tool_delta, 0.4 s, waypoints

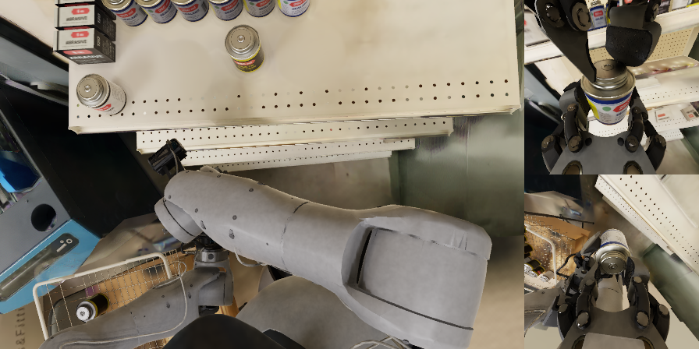R -204 745 12, -18 98 12, 76 6 65, 43. L -213 795 22, 3 -6 100, 98 18 -2, 67. Camera 715, -13 99 5, 99 13 0

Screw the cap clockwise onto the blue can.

R500500504502498522457 L498500500500500500459
